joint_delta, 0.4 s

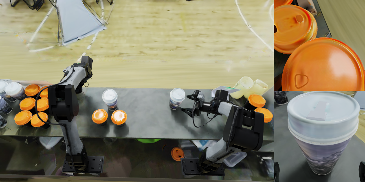R joints -18 93 43 -17 -66 -65, 324 -255 95, 43 82 -37, 88 -47 -2, 97. L joints 1 119 96 -51 -40 -64, 450 425 110, 19 65 -74, 95 -31 -3, 88. Camera -134 10 890, 56 3 -83, 2 -100 -2

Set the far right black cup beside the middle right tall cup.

R500500500500500500501 L496495515488498495499
